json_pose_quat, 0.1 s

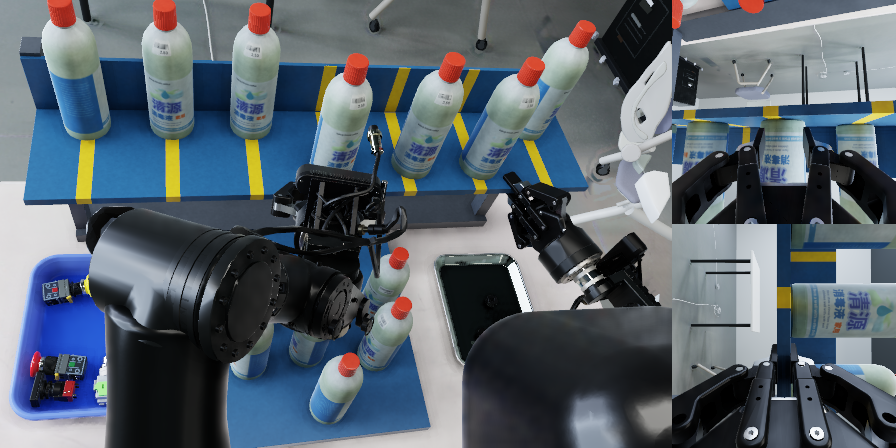R 520 -246 324, 92 40 0, 0 0 100, 14. L 478 44 356, 85 -16 -50, 18 98 -1, 42. Camera -7 193 994, 54 -20 -82, -10 -98 17
{"right": {"position": [0.520, -0.246, 0.324], "rotation": [0.387, 0.386, 0.591, 0.593], "gripper": 0.014}, "left": {"position": [0.478, 0.044, 0.356], "rotation": [0.496, 0.077, 0.863, -0.048], "gripper": 0.042}}

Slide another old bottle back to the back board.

{"right": {"gripper": 0.000}, "left": {"position": [0.480, 0.040, 0.355], "rotation": [0.496, 0.077, 0.864, -0.048]}}
